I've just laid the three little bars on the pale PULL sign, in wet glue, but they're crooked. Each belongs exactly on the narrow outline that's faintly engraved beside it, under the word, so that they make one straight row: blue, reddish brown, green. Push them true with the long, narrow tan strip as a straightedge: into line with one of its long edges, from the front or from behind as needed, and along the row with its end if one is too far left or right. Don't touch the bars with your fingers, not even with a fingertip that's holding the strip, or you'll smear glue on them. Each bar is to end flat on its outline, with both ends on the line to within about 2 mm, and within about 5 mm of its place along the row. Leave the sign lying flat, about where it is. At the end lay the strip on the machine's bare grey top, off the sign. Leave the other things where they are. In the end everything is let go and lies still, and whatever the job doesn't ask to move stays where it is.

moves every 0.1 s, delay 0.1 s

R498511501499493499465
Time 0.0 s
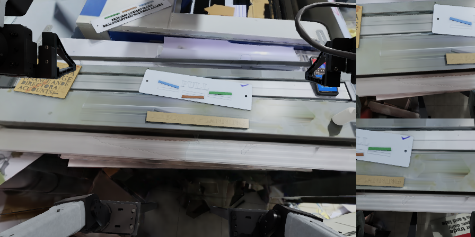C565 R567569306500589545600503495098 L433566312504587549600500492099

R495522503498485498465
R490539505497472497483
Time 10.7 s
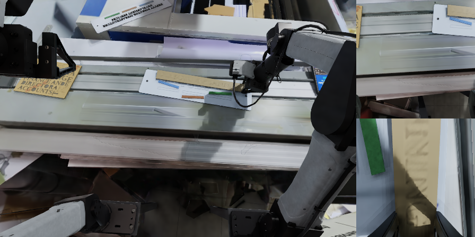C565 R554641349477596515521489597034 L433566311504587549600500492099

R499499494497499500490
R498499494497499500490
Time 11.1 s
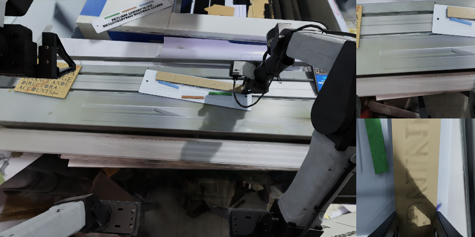C565 R554641348477596514521491597034 L433566311504587549600500492099

R498499495497499500490
R498499494497499500490
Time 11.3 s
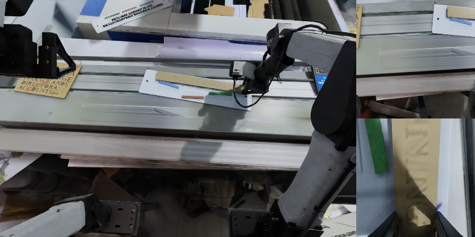C565 R554641347476596513521492597034 L433566311504587549600500492099

R498499494
R498499497
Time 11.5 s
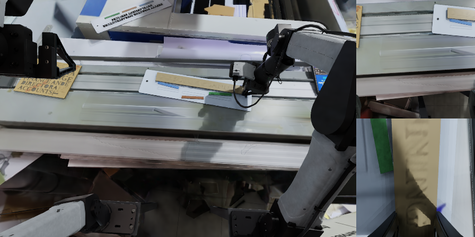C565 R554641346476596512521493598034 L433566311504587549600500492099

R498499496498499500490
R498499495
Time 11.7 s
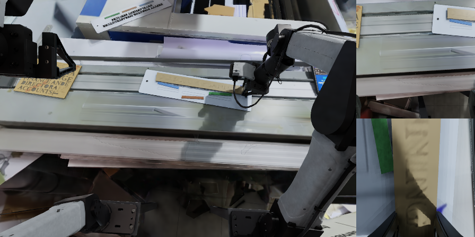C565 R554642346476596511521494598034 L433566311504587549600500492099

R498499495
R498499496498499500490
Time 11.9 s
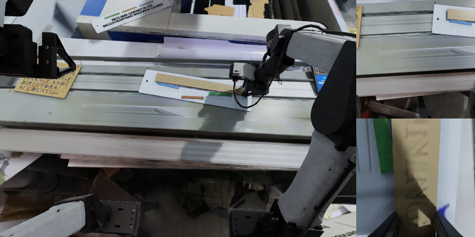C565 R554642346476596510521495598034 L433566311504587549600500492099

R498499495
R498499495
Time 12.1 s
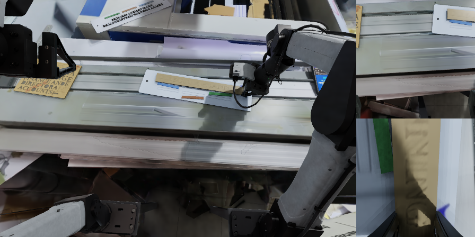C565 R554642345476596510521495598034 L433566311504587549600500492099

R498499496498499500490
R498499495
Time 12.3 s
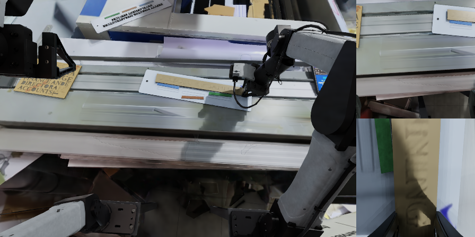C565 R554642345476597509521496598034 L433566311504587549600500492099

R498499494497499500490
R498499495
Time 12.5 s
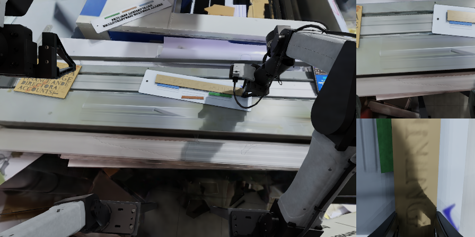C565 R554642344475597508521497598034 L433566311504587549600500492099

R498499496
R498498497
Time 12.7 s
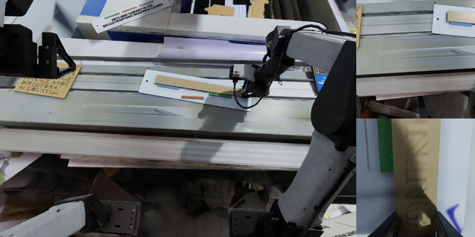C565 R554642344475597507521498598034 L433566311504587549600500492099

R498498496498499500490
R498498496
